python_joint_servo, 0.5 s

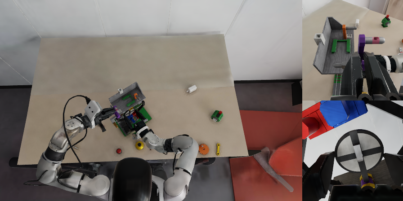R joints -79 -36 109 -9 -86 50 30, 340 63 144, 79 61 -3, -55 73 40, 63. L joints -94 98 -50 -12 -101 50 -27, 297 117 315, 56 -72 -40, -79 -62 2, 6. Camera 26 -43 1092, 38 1 -92, 4 -100 1
right.servo_j([-1.377, -0.620, 1.898, -0.156, -1.507, 0.872, 0.524])
right.gripper.move(0.063)
left.servo_j([-1.640, 1.702, -0.869, -0.212, -1.756, 0.875, -0.473])
left.gripper.move(0.006)

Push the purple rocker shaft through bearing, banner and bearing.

right.gripper.move(0.023)
left.servo_j([-1.551, 1.598, -0.898, -0.570, -1.851, 0.616, -0.004])
left.gripper.move(0.000)
